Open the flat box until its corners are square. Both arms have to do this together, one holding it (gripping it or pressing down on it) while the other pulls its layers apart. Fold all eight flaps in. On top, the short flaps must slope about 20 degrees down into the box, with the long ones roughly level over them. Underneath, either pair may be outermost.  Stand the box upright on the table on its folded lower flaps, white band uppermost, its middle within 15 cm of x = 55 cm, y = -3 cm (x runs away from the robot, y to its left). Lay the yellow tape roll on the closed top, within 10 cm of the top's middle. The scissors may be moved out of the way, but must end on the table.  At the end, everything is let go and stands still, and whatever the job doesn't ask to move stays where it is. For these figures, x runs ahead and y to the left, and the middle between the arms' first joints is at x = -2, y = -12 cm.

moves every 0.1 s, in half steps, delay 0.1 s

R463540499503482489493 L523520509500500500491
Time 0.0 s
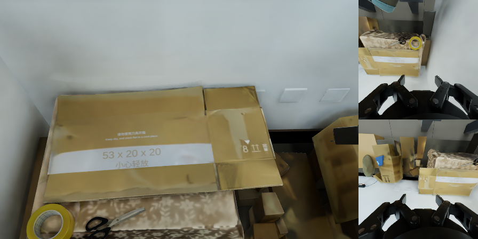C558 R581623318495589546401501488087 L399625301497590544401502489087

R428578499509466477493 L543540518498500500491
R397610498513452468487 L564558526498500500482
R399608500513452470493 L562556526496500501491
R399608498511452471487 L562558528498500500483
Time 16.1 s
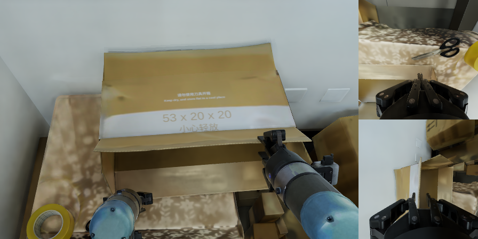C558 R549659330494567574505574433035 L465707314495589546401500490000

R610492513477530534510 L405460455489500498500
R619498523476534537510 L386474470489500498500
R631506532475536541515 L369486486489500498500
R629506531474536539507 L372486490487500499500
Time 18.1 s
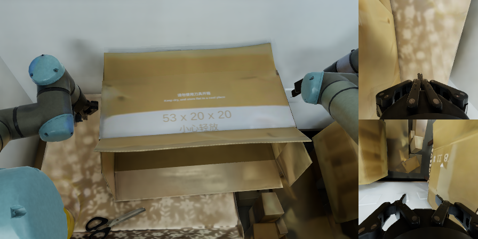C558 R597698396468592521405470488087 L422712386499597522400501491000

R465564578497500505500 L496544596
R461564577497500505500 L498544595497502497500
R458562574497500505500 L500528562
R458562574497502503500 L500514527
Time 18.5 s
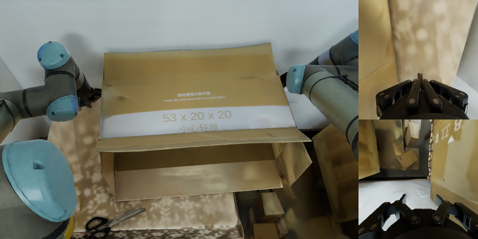C558 R591710411466592519406467491087 L421719403501598521400503492000

R472540548
R487518522
hold
hold
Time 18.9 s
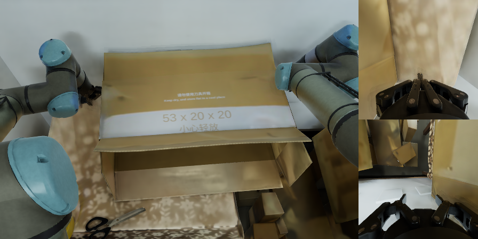C558 R587717418465592518406466493087 L421720404501598521400503492000

hold
R468500497498494509500 L519504502499502494540
R437500497497486515500 L538506503497504488540
R416502493500476518500 L552508502496508484540
R418504493504472516500 L550506502496510484540
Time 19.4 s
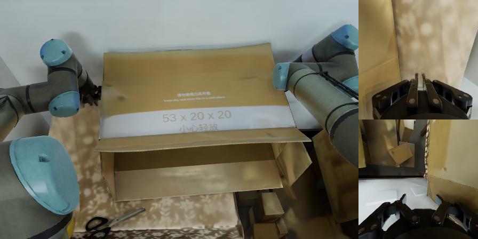C558 R580717418459590515409460488087 L425721404506598520401507493018

R425504489507468513500 L549506498494514485540
R429506488509464510500 L550506496494516485540
R443504485512464507500 L547504491495520487538
R454504480514464507500 L542502488495522487526
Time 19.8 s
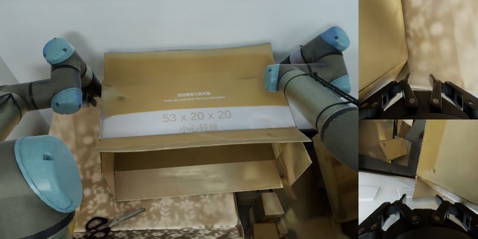C558 R567717416450586510417455469087 L434722404517597515401517501066

R474502477509474504500 L533500484498522490514
R487496479504482501500 L528500481498522492500
R496496484500494500500 L519500477499516496500
R500498490 L511494479498512499500
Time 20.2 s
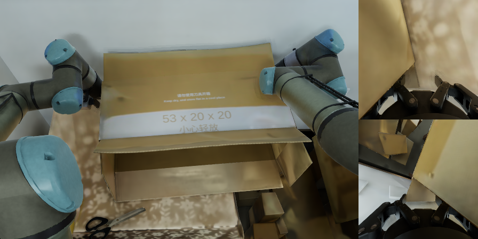C558 R563717412446584506423455454087 L440723401524596511404523514086

L504494485
L502496491
R524492515497518495500 L481496509501488506487
R548488530491538490500 L462494523502476510487
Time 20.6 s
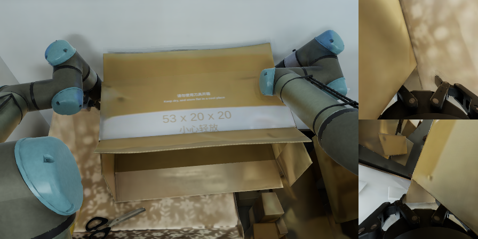C558 R563718411447584506423454455087 L441722398525596509404523517086

R587474535491548480488 L443488526506470515468
R606462528494544475488 L435486520506474517480
R617444517498540467473 L432484506507478519460
R614436512498540466484 L430478500507480519472
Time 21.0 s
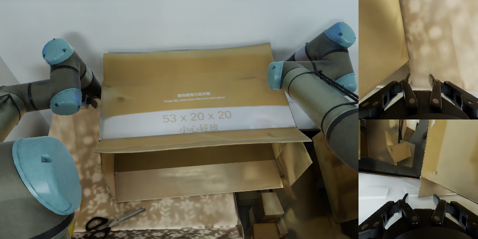C558 R577713416460591514409464479075 L432721402514598515401514502055

R580410506501524471481 L439472478506484517460
R550392502503510477494 L447468461506486517475
R517370502506500482492 L473456424505490513480
R506364501506500482500 L491450401506494509495
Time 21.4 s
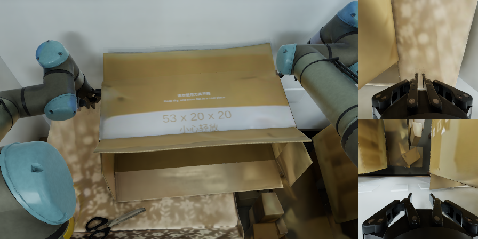C558 R591697417479596519402480492055 L422717397502598519400504493012

R500362498506500482492 L505446377505496505493
R500362498506500480495 L507450375507496504500
R479384497504500483493 L509454366509494504500
R458404498503502487500 L509456360513494503500
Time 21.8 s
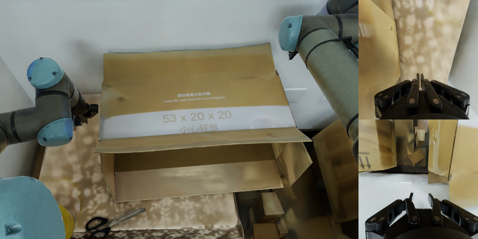C558 R591673417490597522401492492047 L423708376498597523401501490005

R420442494502500491500 L510460354513494503506
R400464493502500493500 L512462353513494503506
R381484492 L512464353513494503508
R378490490 L512462353515494503500
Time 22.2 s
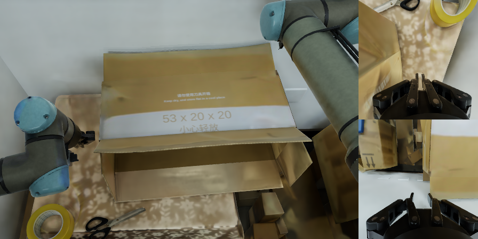C558 R577663416496597524400498492044 L425702350496595530401500486010

R381500492500500498500 L512462353515494503505
R389510492 L514464353513494503500
R424538494499500496500 L517466358513492503505
R455566494 L521468363513494501500
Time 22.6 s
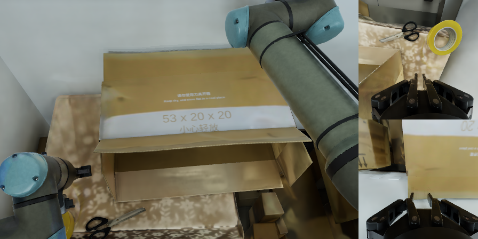C558 R557663414497597524400499492044 L428696323493592538402499483015

R486586493493500498500 L541484404513490501515
R496588491489500498500 L558498441511488502512
R502578481484500500500 L583516486511484503526
R504568472481500498500 L592524505511484503515
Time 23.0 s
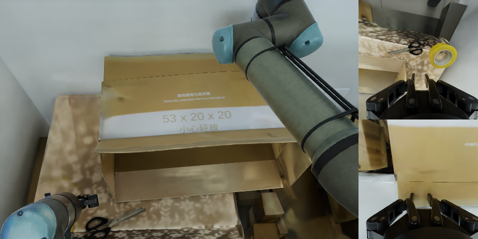C558 R553676413498598520400500492044 L436693307489589544403500476031

R504548466479500499500 L601532519509484504528
R504540466479500497500 L602530521509484502516
R503520479487500499500 L565516515507490502513
R502510491 L529506508
